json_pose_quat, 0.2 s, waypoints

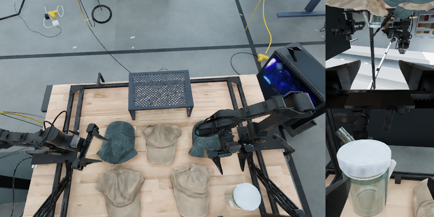R -164 -284 170, -96 -8 -28, -9 100 2, 80. L -59 224 183, -28 -96 -1, 96 -28 1, 80. Camera -257 -8 940, 44 -2 -90, -6 -100 0
{"right": {"position": [-0.164, -0.284, 0.170], "rotation": [0.601, 0.042, -0.798, 0.019], "gripper": 0.080}, "left": {"position": [-0.059, 0.224, 0.183], "rotation": [0.424, 0.571, 0.425, -0.559], "gripper": 0.080}}

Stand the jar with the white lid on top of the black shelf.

{"right": {"position": [-0.174, -0.295, 0.166], "rotation": [0.587, 0.099, -0.801, 0.065]}}
